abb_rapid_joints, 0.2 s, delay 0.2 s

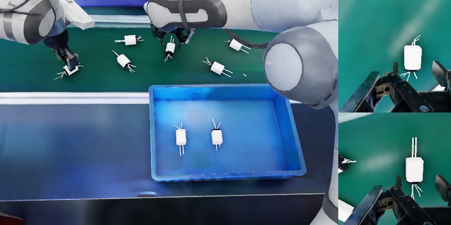R joints 9 47 17 -83 -15 127 -136, 666 -65 46, 0 0 -100, -23 -97 0, 55. L joints 9 27 -16 -118 12 143 -146, 587 270 47, 0 0 -100, -75 -66 0, 55. Camera 0 7 857, 45 -6 -89, -3 -100 5
T_ROB_R: MoveAbsJ [8.9,47.2,17.4,-82.9,-15.4,127.3,-136.3], vmax, fine, tool0;
T_ROB_R: g_MoveTo 55.1;
T_ROB_L: MoveAbsJ [8.9,27.0,-15.9,-117.7,12.3,142.7,-146.2], vmax, fine, tool0;
T_ROB_L: g_MoveTo 55.3;

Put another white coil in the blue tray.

T_ROB_R: MoveAbsJ [9.4,47.8,17.0,-81.9,-15.5,126.6,-136.8], vmax, fine, tool0;
T_ROB_R: g_MoveTo 54.7;
T_ROB_L: MoveAbsJ [8.9,26.9,-15.9,-118.1,12.3,143.0,-146.2], vmax, fine, tool0;
T_ROB_L: g_MoveTo 54.9;
